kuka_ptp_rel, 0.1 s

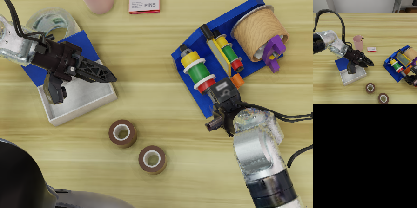R joints -3 -48 1 -27 25 70 34, 243 -196 68, 43 32 -84, -55 84 4, 20. L joints -88 44 -98 32 54 -59 29, 280 10 144, -14 -76 -64, -30 -58 76, 46. Camera 1 -204 877, 30 15 -94, 6 -99 -14

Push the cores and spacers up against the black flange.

R: PTP_REL {A1 0.31, A2 0.33, A3 0.47, A4 0.41, A5 -0.48, A6 -0.89, A7 -0.30}
R: GRIP(0.0)
L: GRIP(46.1)
